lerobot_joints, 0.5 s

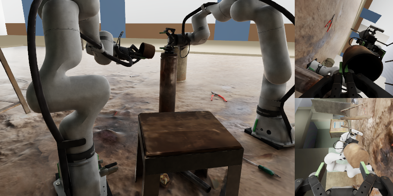R joints 41 17 -38 -107 100 89 -29, 598 -137 448, 0 100 -2, 0 -2 -100, 91. L joints 2 19 -31 -108 -86 124 10, 549 -2 357, -3 -97 -22, 42 -21 88, 8. Camera -739 523 555, 87 -37 -32, -39 -92 0
{"right_j1.pos": 41.3, "right_j2.pos": 16.9, "right_j3.pos": -37.9, "right_j4.pos": -107.4, "right_j5.pos": 100.3, "right_j6.pos": 89.5, "right_j7.pos": -28.7, "right_grip.pos": 100, "left_j1.pos": 2.3, "left_j2.pos": 19.2, "left_j3.pos": -31.4, "left_j4.pos": -108.5, "left_j5.pos": -85.9, "left_j6.pos": 124.2, "left_j7.pos": 9.7, "left_grip.pos": 8}

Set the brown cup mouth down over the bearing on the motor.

{"right_j1.pos": 41.4, "right_j2.pos": 18.5, "right_j3.pos": -36.2, "right_j4.pos": -104.9, "right_j5.pos": 102.5, "right_j6.pos": 90.3, "right_j7.pos": -27.5, "right_grip.pos": 100, "left_j1.pos": 4.6, "left_j2.pos": 18.9, "left_j3.pos": -33.3, "left_j4.pos": -108.0, "left_j5.pos": -95.6, "left_j6.pos": 118.7, "left_j7.pos": 14.6, "left_grip.pos": 1}
